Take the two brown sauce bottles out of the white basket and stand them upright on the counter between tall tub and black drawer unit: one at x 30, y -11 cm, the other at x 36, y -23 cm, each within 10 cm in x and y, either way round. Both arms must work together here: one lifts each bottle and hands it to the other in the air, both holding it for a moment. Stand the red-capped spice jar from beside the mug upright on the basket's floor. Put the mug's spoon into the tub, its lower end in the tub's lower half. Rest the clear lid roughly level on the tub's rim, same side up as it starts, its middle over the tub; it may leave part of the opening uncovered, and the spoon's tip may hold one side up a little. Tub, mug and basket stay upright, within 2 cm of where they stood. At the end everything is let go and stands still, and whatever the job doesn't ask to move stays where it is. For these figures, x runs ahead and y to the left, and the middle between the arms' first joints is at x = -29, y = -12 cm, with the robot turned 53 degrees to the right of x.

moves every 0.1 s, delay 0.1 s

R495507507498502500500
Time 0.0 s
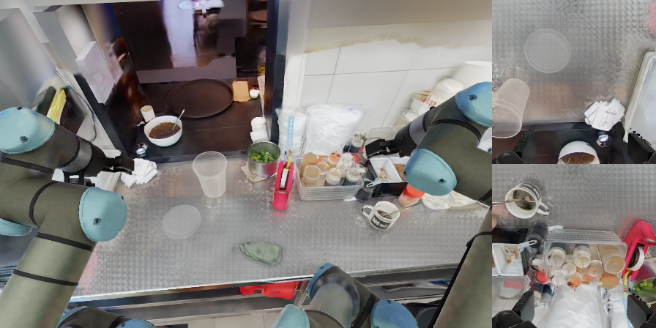C548 R590634377496588548400499493088 L405635364495588546400499492087

R490514513495503501500
R481527526491506501500
R476534532489508502500
R470541540487510501500
R469543541486510502500
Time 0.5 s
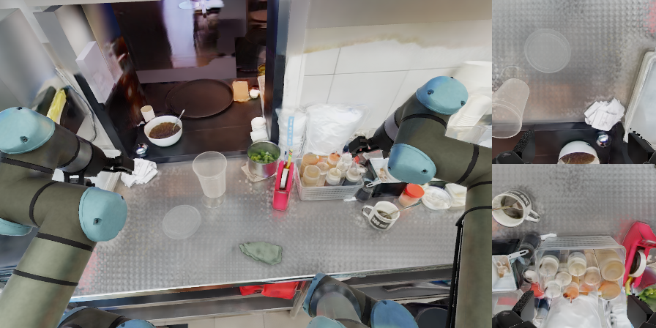C548 R582646388499593536400497503088 L405635364495588546400499492087

R468545543485510502500
R468545542485510502500
R468544542485510502500
R468544542485510502500
R471548540486510502500
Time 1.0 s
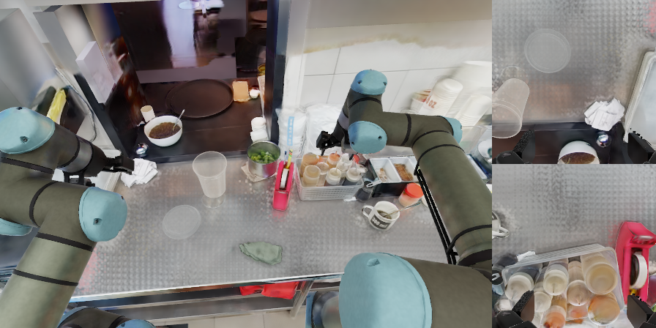C548 R568664404500599515402498518088 L405635364495588546400499492087

R473552537487509501500
R482556524491506501500
R488557515495503501500
R496547505
R498537502
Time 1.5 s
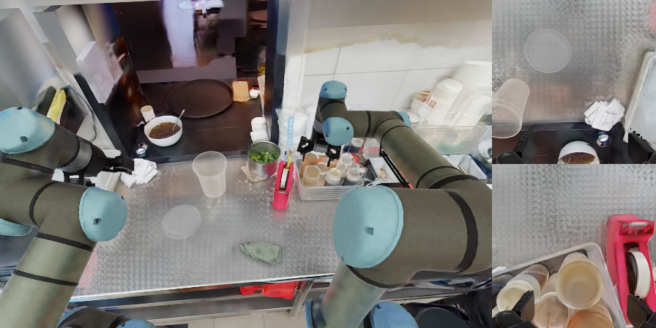C548 R559688416500600500404500528088 L405635364495588546400499492087

R500518500
R500508500
hold
hold
R500509500
R500519499
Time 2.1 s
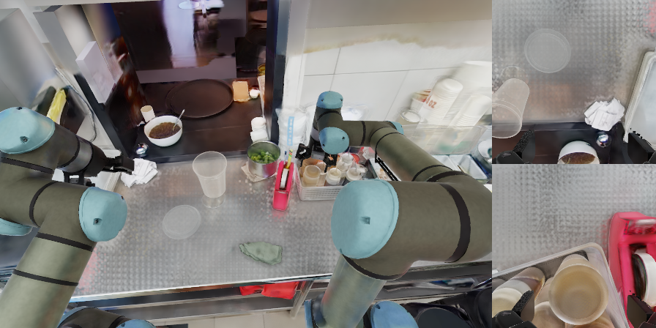C548 R558695416500600500404500528088 L405635364495588546400499492087

R500526498
R500526498
R500517499500500500460
R500508500500500500460
R500501500500500500460
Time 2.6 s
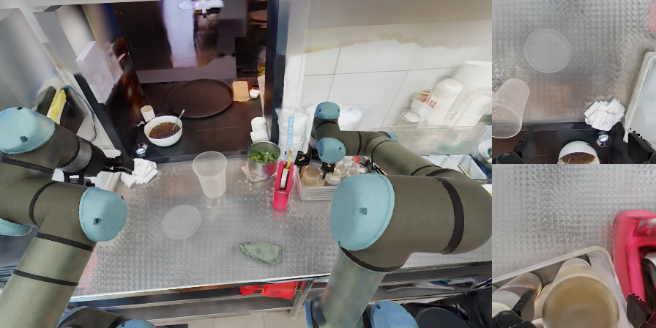C548 R558704416500600500404500528072 L405635364495588546400499492087

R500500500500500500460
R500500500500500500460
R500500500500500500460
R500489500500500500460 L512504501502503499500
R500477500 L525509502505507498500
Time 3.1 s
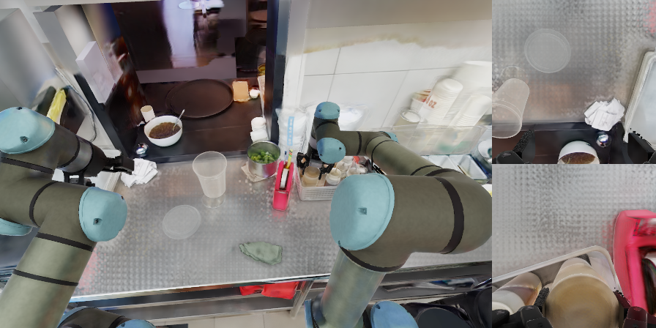C548 R558704415500600500404500528062 L405635364495588547400499492087

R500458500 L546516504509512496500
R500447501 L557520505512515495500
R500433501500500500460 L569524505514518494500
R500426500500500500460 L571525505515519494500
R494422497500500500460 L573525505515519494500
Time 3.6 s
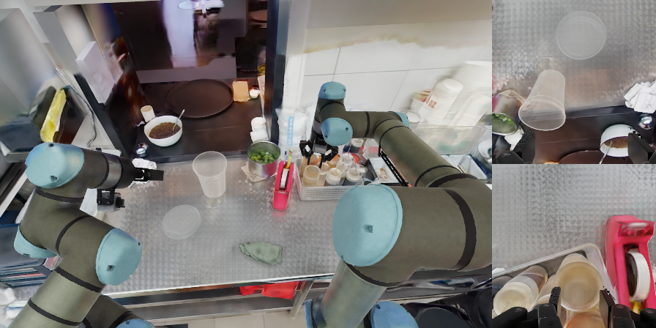C548 R558680416500600499404500528025 L431644367514578561401505516087

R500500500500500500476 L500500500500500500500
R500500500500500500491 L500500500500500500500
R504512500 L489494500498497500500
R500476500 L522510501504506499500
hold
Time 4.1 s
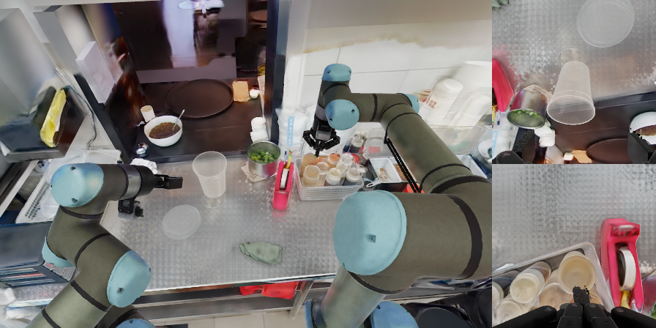C548 R558673416500600499404500528001 L437646368519575564403506523087

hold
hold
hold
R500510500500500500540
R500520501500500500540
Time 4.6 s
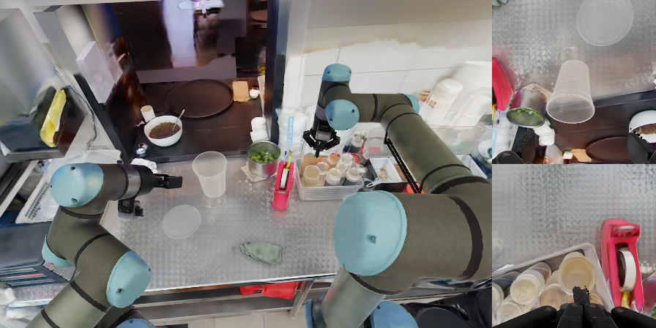C548 R558673415500600499404500528001 L437646368519575564403505523087

R500530501500500500540
R500533501500500500540
R500535500500500500540
R500535500500500500540
R500532500500500500538
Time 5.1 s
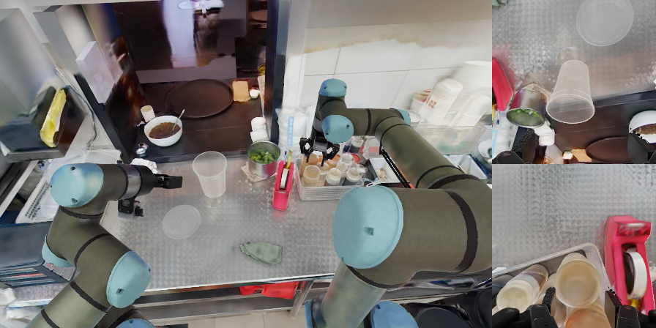C548 R558687416500600500404500528063 L437646368519575564403505523087

R500529500500500500525
R500518500500500500513
R500509500
hold
hold
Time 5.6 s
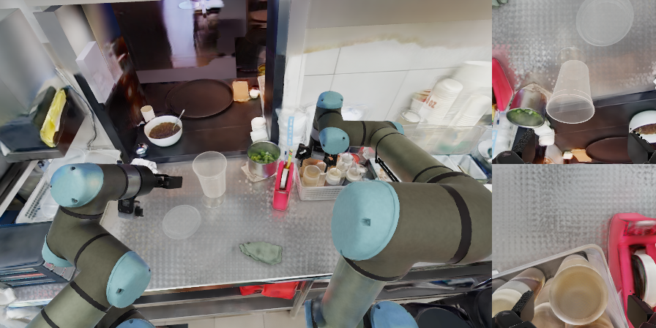C548 R558695416500600500404500528088 L437646368519575564403505523087

R500510500
R500520499
R500527499
R500526499
R500516500500500500460
R500508500500500500460
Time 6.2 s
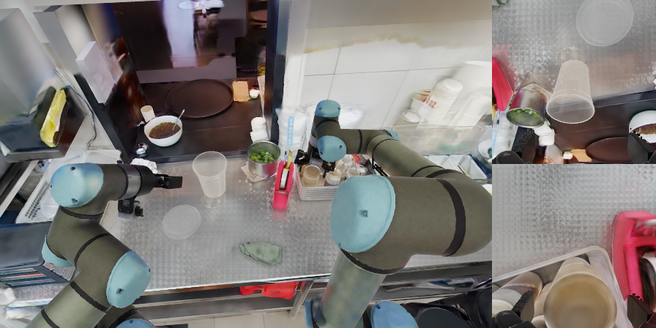C548 R558704415500600500404500528088 L437646368519575564403505523087

R500501500500500500460
R500501500500500500460
R500500500500500500460
R500500500500500500460
R500489500500500500460 L510504501502503499500
